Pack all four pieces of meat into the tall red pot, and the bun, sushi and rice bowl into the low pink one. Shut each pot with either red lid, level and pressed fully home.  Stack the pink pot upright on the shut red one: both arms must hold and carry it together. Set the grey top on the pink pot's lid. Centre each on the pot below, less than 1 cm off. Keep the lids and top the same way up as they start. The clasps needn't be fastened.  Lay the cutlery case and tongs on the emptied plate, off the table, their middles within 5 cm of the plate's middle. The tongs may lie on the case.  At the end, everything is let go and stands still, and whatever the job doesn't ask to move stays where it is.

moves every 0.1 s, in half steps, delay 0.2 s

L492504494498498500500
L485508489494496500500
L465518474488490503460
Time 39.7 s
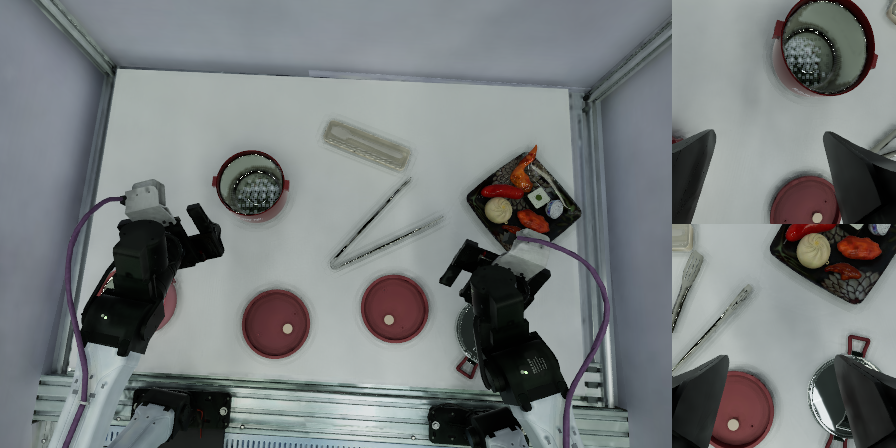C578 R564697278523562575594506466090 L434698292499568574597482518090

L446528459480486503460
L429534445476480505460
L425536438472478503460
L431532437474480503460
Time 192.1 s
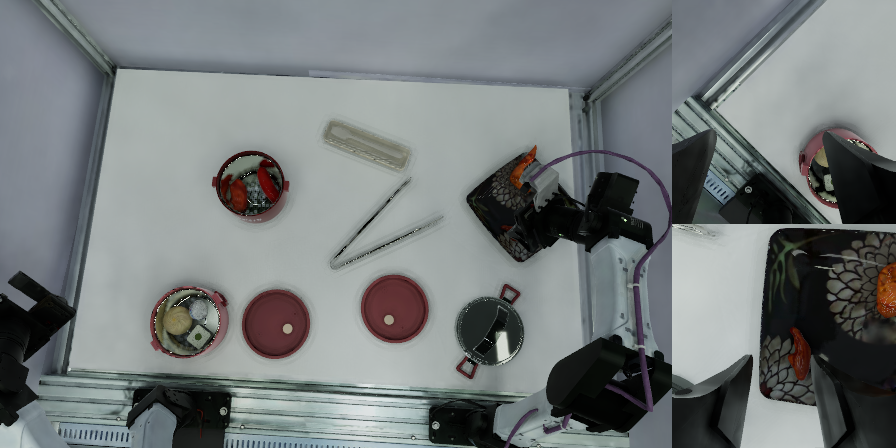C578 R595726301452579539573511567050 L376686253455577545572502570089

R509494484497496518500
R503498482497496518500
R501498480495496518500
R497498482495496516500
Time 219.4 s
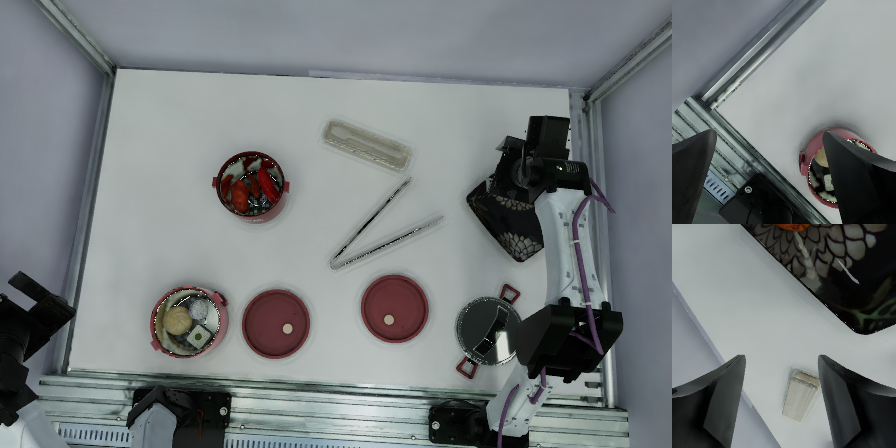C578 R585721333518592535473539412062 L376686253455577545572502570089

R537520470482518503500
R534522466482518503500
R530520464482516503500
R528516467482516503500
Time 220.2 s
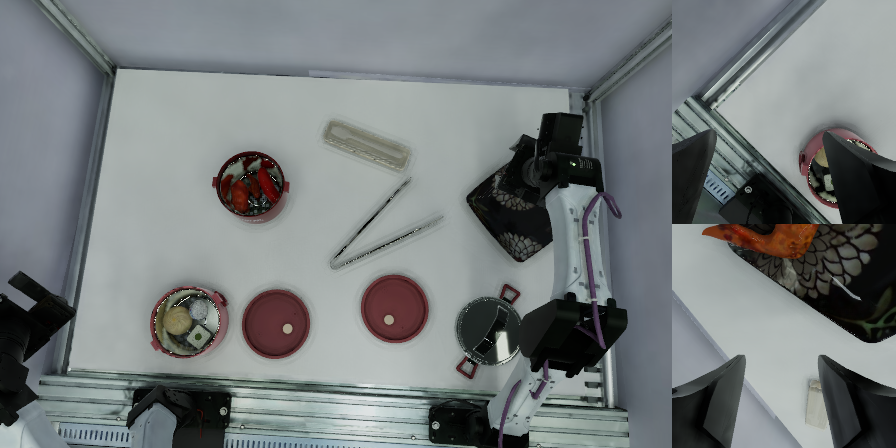C578 R591722333520593531460536416062 L376686253455577545572502570089

R510516467484504501500
R510516467484504501500
R510514467486504499500
R511514469486502499500
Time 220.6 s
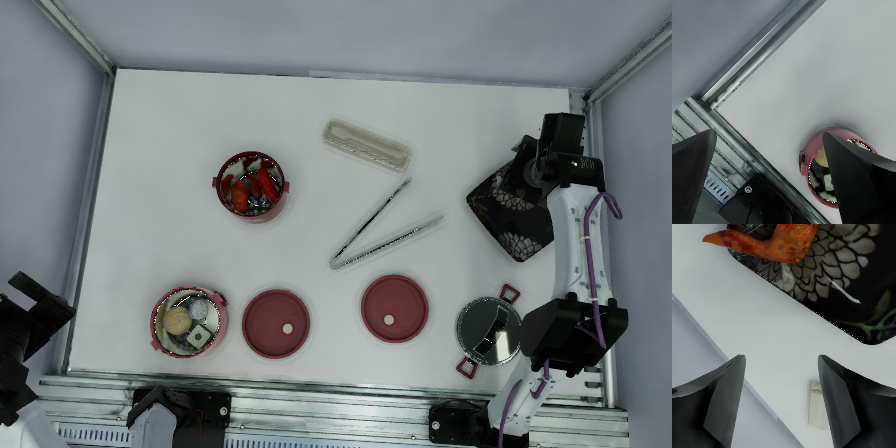C578 R592722333520593530459536416062 L376686253455577545572502570089

R511514469486502499500
R511514469486502501500
R511514469486502501500
R511514469486502501500
R511514469486502501500
R509514470486502501500
R507514472486502499500
R503512478488500499500
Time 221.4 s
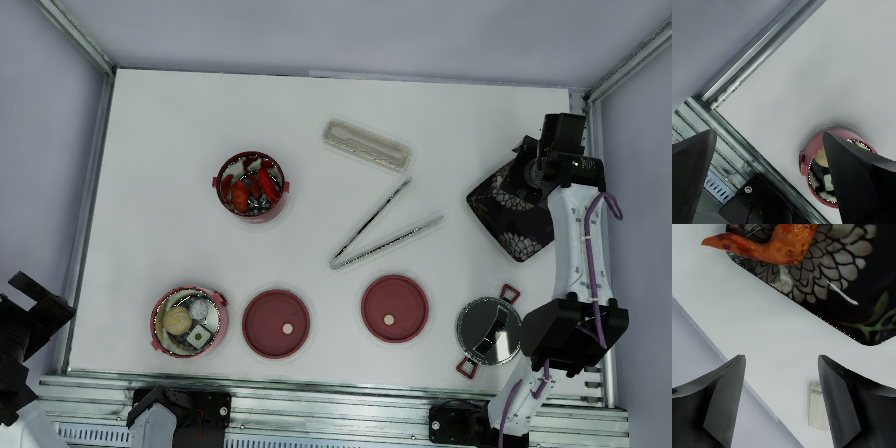C578 R592722332520594529458535416062 L376686253455577545572502570089

R501510482492500498500
R501508486492500500500
R501508488494500500500
R499506488494500500500
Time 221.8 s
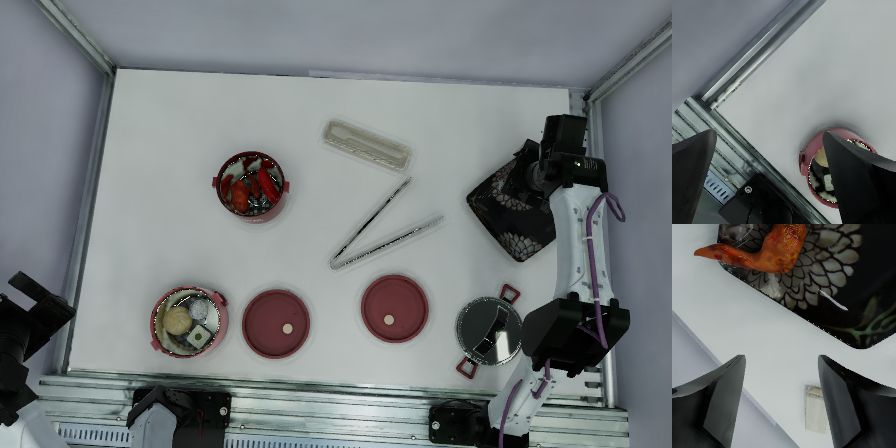C578 R593723330520594526458532415062 L376686253455577545572502570089

R501506488
R501506488
R501506488
R501506488
R501506488
R502506490
R500506490
R500504494
R500504496
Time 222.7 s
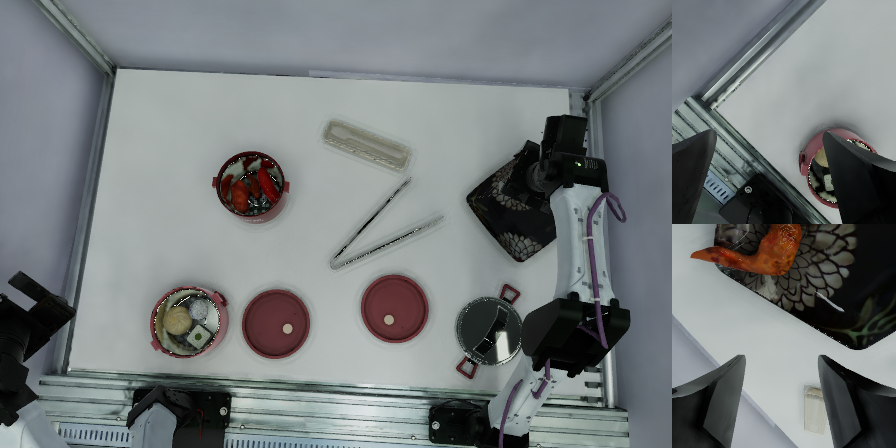C578 R593723329520595525457531415062 L376686253455577545572502570089

R500504496
R500504496
R500504496
R500504496
R500504496
R500504496
R500504496
R500504496
R500504498
R520506497496510500500
R536508498496520502500
R548508500494526504500
R542502504498524502500
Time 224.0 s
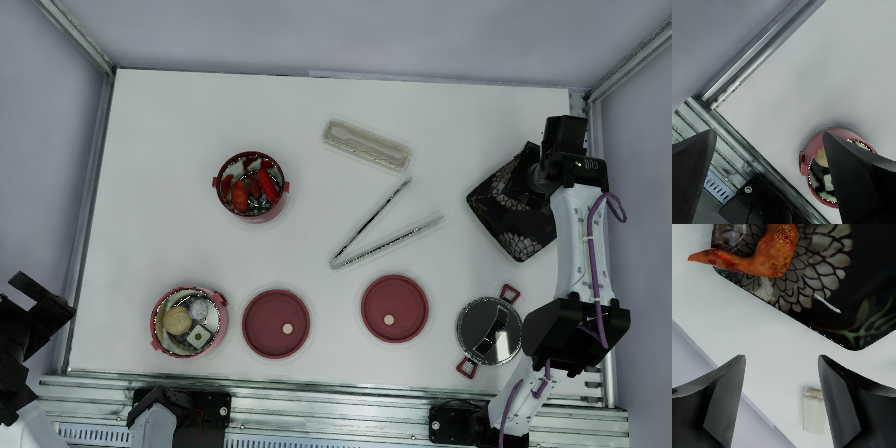C578 R594724329520595523456530415062 L376686253455577545572502570089

R534496504498522502500
R522494503500518502500
R520492505500518502500
R518496505500516502500
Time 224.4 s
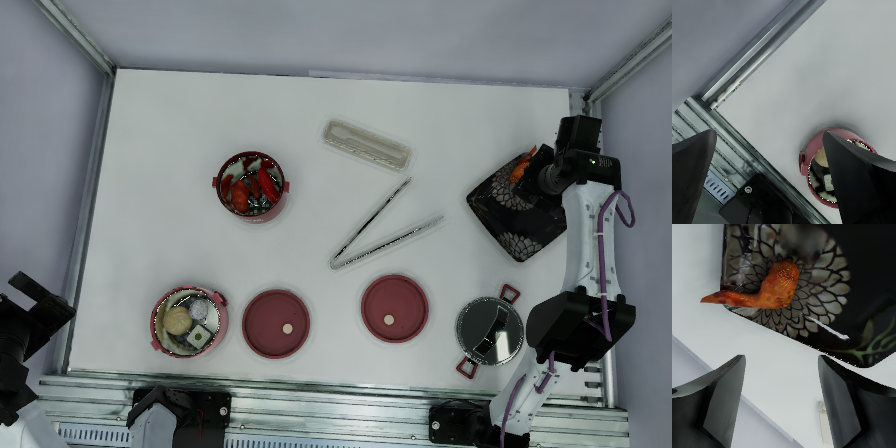C578 R601726328521596518447527420062 L376686253455577545572502570089

R522496505500516502500
R524496505500516502500
R522496503500514502500
R514494505500512502500
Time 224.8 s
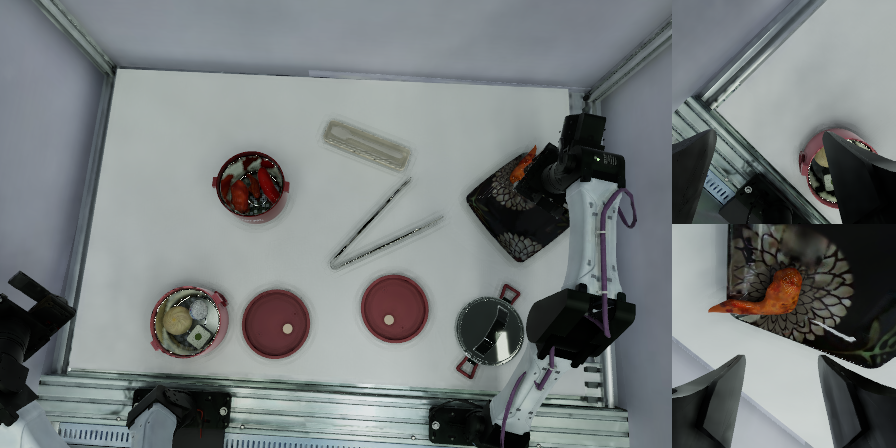C578 R604726328521596516442526423062 L376686253455577545572502570089

R508494504500508500500
R502494504
R500496504
R500494504
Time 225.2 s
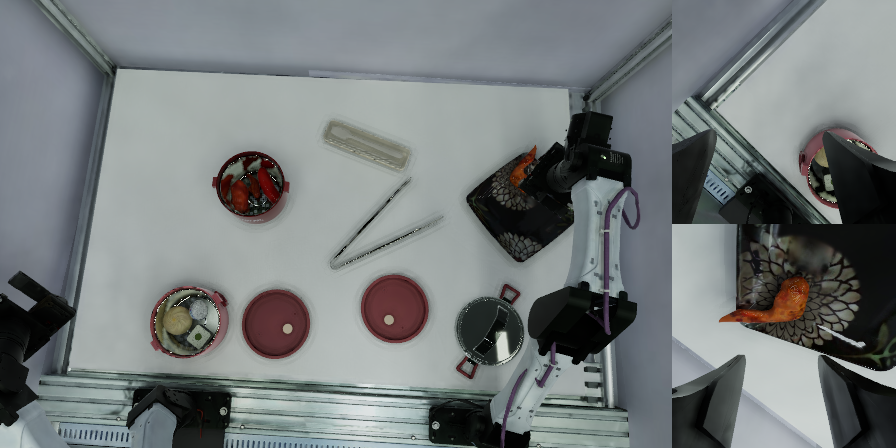C578 R606726329522596515438525426062 L376686253455577545572502570089

R500494506
R500494506
R500494506
R500494506
R500494506
R500494506
R500494506
R500494506
R500494506
R498500508502500502500
R498506508502496502500
R499520512500492504500
R499534512498486504500
R501554514494482504500
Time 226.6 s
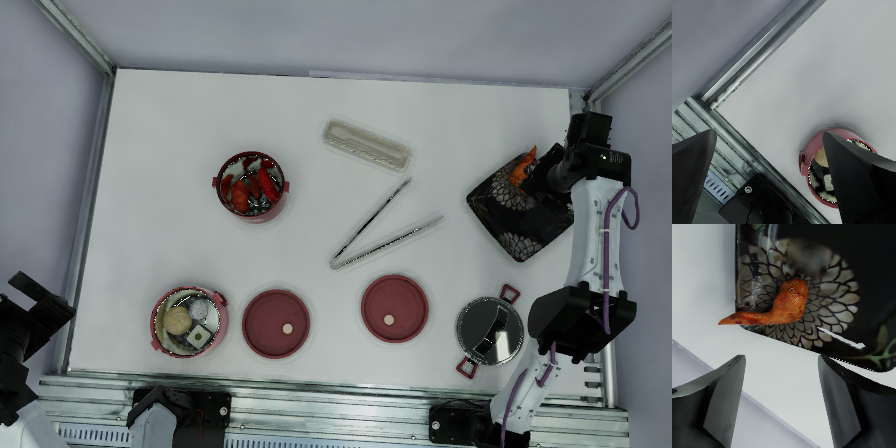C578 R606726329522597514438525426062 L376686253455577545572502570089

R503560516494480504500
R501540520498484504500
R499532520502486504500
R497520522504488504500
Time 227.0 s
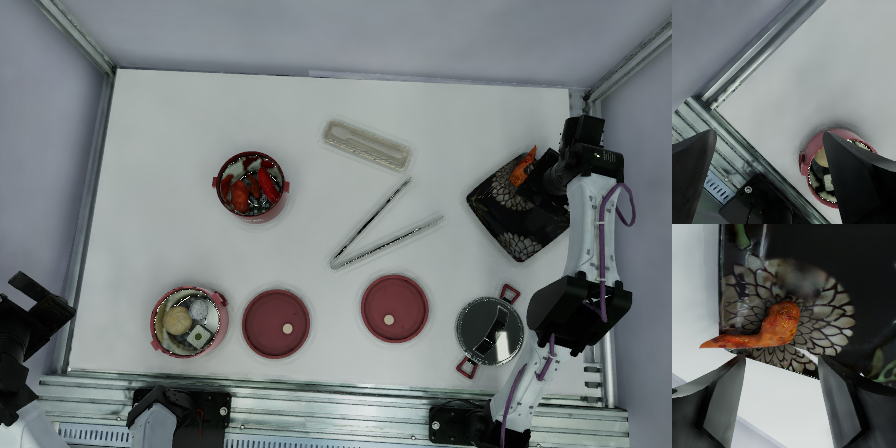C578 R607735328520598509441519421062 L376686253455577545572502570089

R495518520504490504500
R495518518504492506500
R495520516504494506500
R495514516504494506500
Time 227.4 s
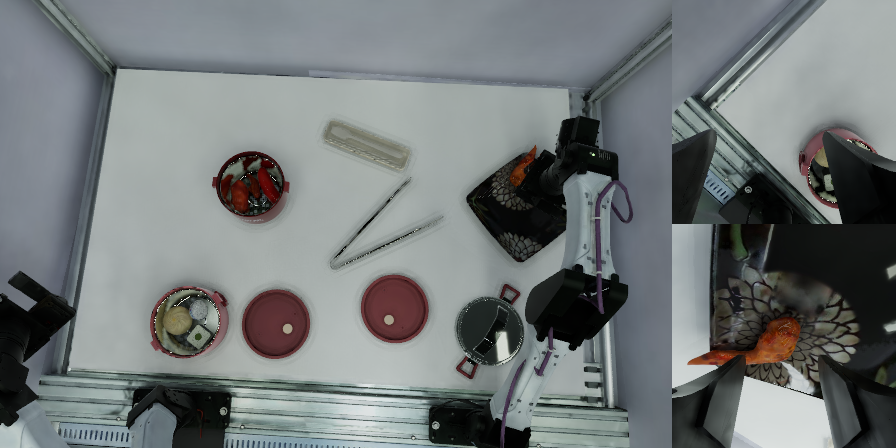C578 R607740329519598507444517419062 L376686253455577545572502570089

R497512516504496504500
R495516516504496504500
R495510514504496504500
R499506516504496502500
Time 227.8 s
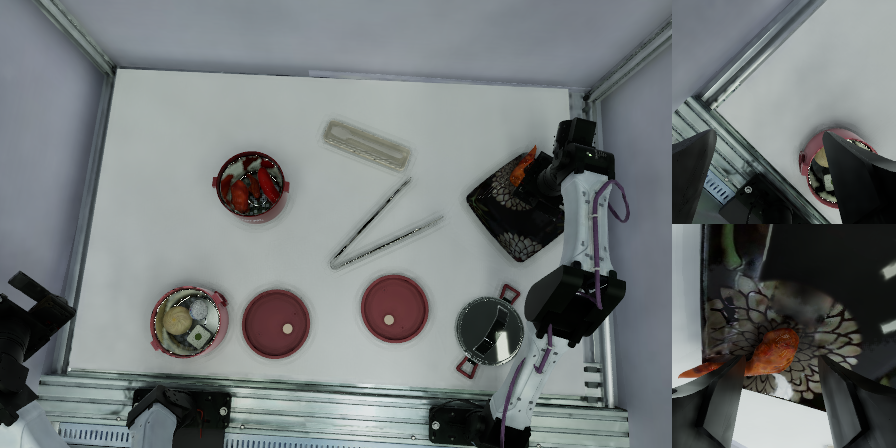C578 R607743329519598506444515418062 L376686253455577545572502570089

R503508514504498500500
R503506514
R500504510
R501502512
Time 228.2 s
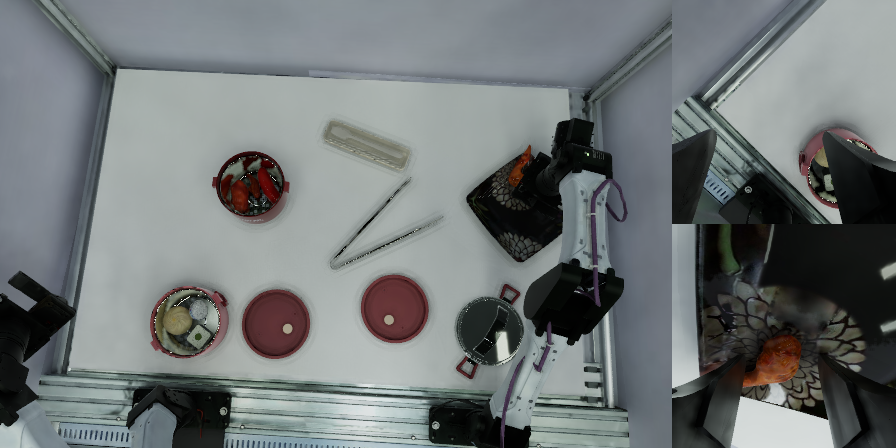C578 R608745329518598505444515418062 L376686253455577545572502570089

R501502512
R501502512
R501500512
R501500512
R501502512
R501502512
R500502510
R500502510
R500502510
R501502512
R501502512
R501502512
R500502510
R500500510
R500502510
R501500512
R500502510
R501502512
R501502512
R501500512
R500502510
R500502510
R500502510
R500502510
R501502512
R500502510504498500460
R500504510504498500460
R500504510504498500460
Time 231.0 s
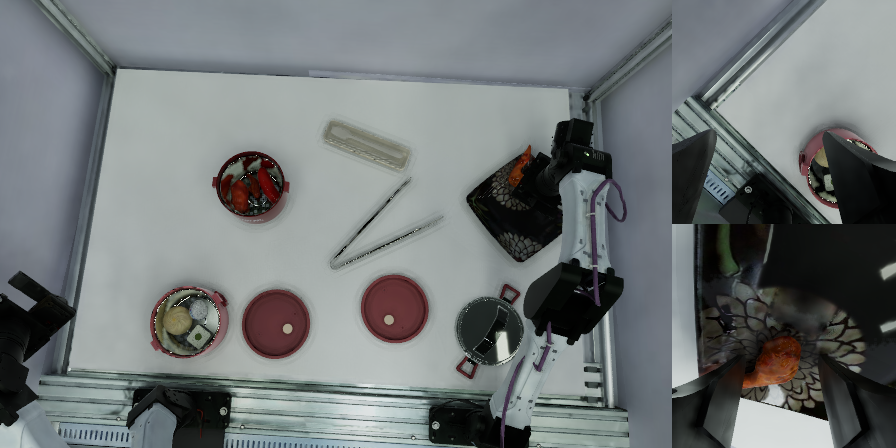C578 R608745329518598505444515418057 L376686253455577545572502570089

R498504508502498500463
R498504506502498500463
R498504504502498502463
R498504504
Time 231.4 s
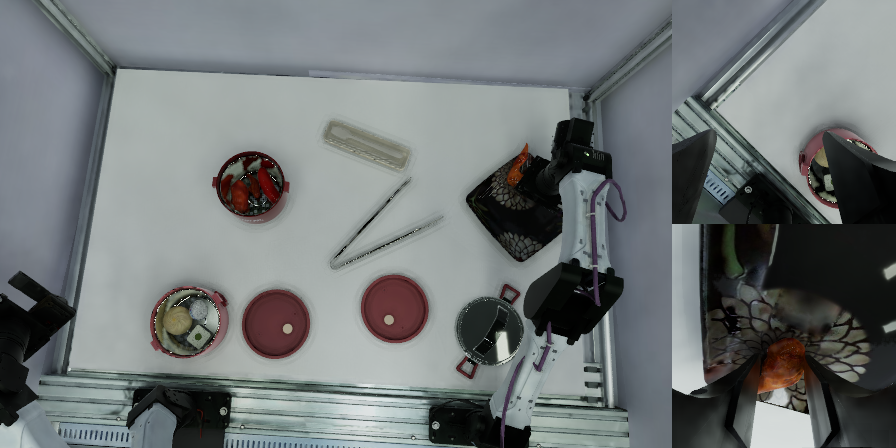C578 R608745330519598507444516419038 L376686253455577545572502570089

R498504504
R498504504
R498504502
R498504502
R498504502
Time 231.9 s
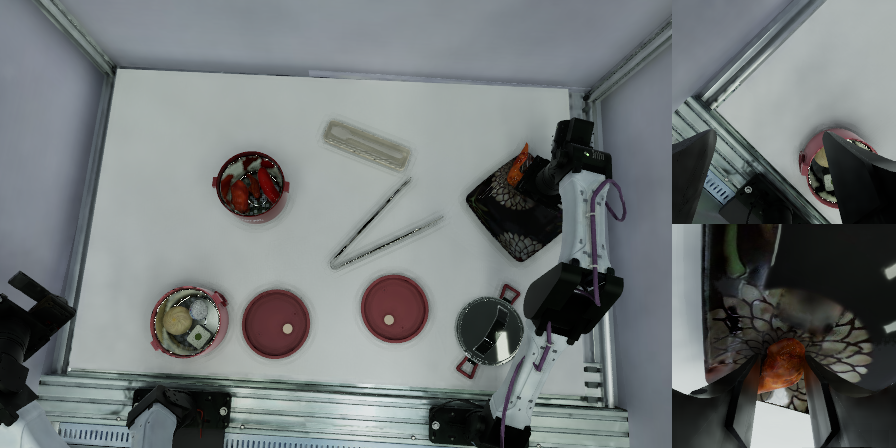C578 R608745330519598507444517419038 L376686253455577545572502570089

R498504502
R498504502
R498504502
R498486502502498500490
R498468502506498500490
R496428502512498497490
R496390504518498497490
R482368503518490495490
R466352504520482493490
R438370503514468493490
R416392502508456492490
R420420502504460494490
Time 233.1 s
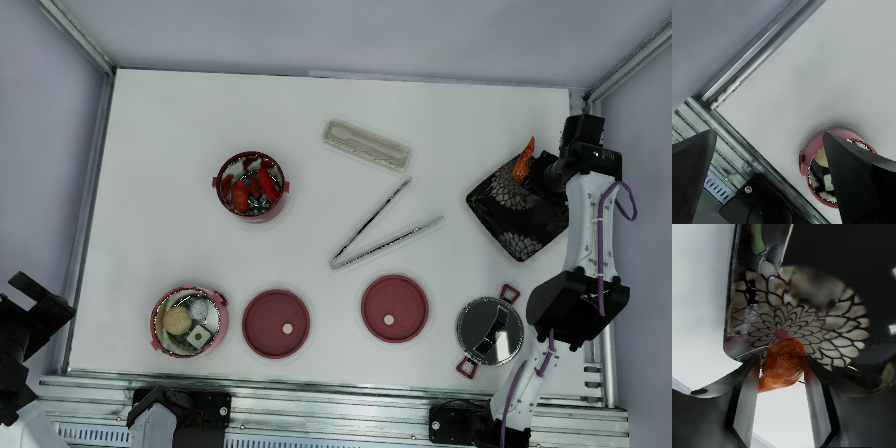C578 R608735330520597512447522418037 L376686253455577545572502570089

R412434498504456492490
R416436494506454492490
R410432494509450490490
R404428495513446487490
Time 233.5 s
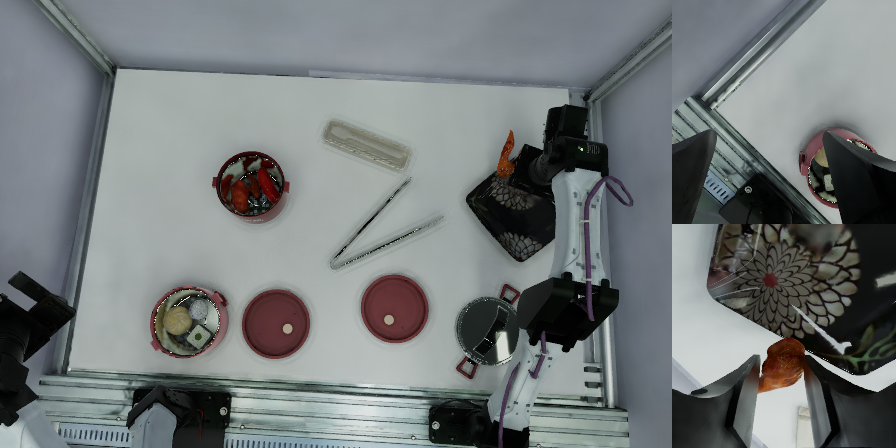C578 R596730331520597515464522409037 L376686253455577545572502570089

R398428503517444485490
R398430507521442485490
R404432511523444485490
R408436508523444485490
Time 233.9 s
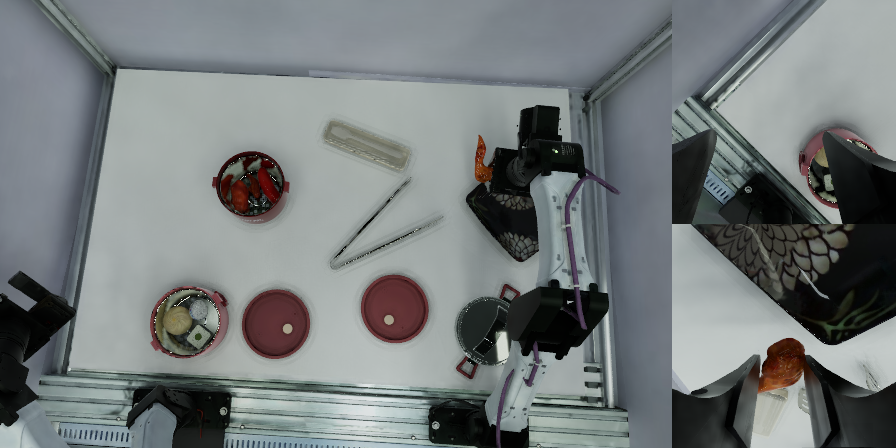C578 R582726329518596520488522403037 L376686253455577545572502570089

R408434510525444485490
R409432512527444485490
R404430511527444483490
R404428511529444483490
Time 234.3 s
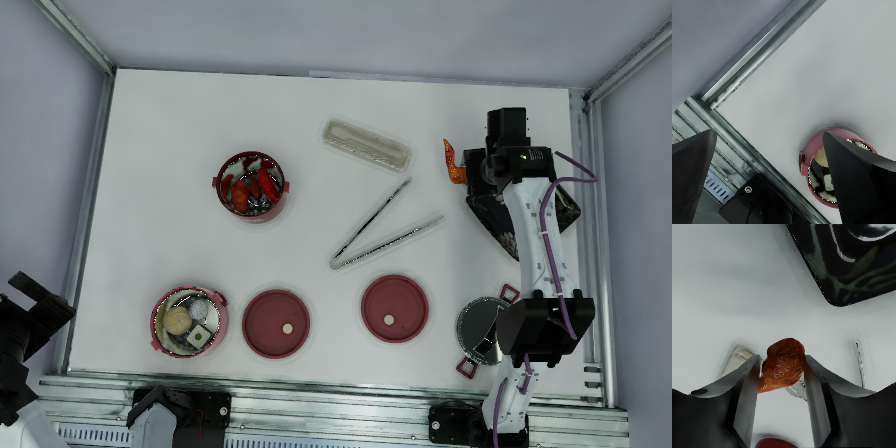C578 R567723329516594529515527405037 L376686253455577545572502570089

R404428511529446485490
R406428511529446485490
R406426511529448485490
R406426511529448485490
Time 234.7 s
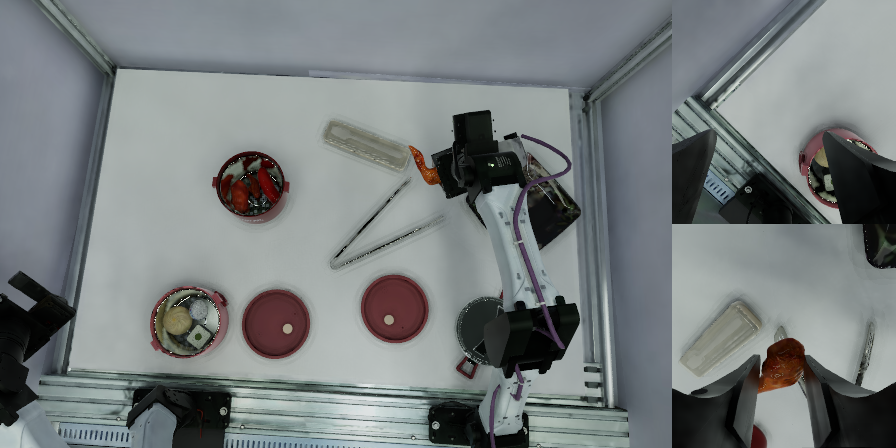C578 R553720329512591539541531414037 L376686253455577545572502570089

R402424509531448484490
R400418511533446484490
R429418514532460490490
R429412516532462490490
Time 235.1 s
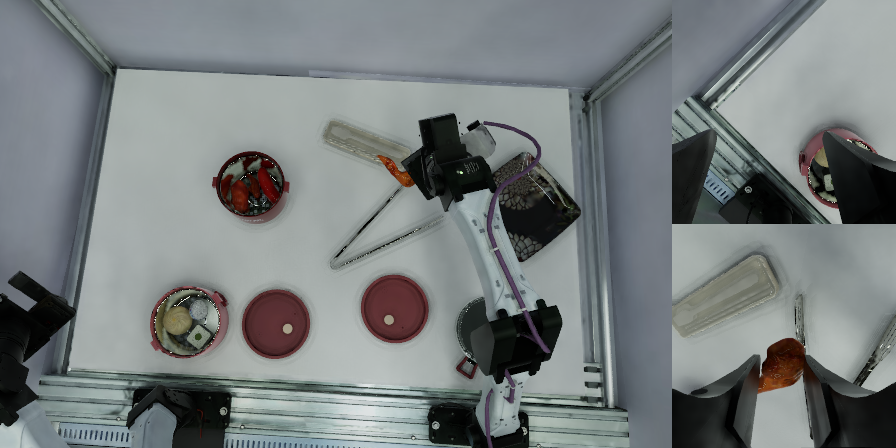C578 R539718328507589546563532429037 L376686253455577545572502570089

R425406520536460492490
R435406521534468494490
R421412518534464492490
R411414514534460492490
